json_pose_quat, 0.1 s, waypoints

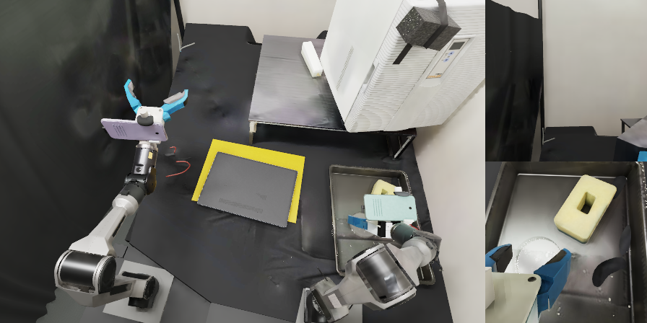R 275 -437 25, 58 5 -81, 8 -100 -1, 86. L 525 256 351, 96 -3 28, -3 -100 -1, 135. Camera -111 -40 969, 53 3 -85, 8 -100 1
{"right": {"position": [0.275, -0.437, 0.025], "rotation": [0.016, -0.952, -0.036, -0.304], "gripper": 0.086}, "left": {"position": [0.525, 0.256, 0.351], "rotation": [0.009, 0.599, -0.012, 0.801], "gripper": 0.135}}

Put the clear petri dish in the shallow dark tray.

{"right": {"position": [0.273, -0.436, 0.023], "rotation": [0.019, -0.953, -0.037, -0.301], "gripper": 0.106}, "left": {"gripper": 0.094}}
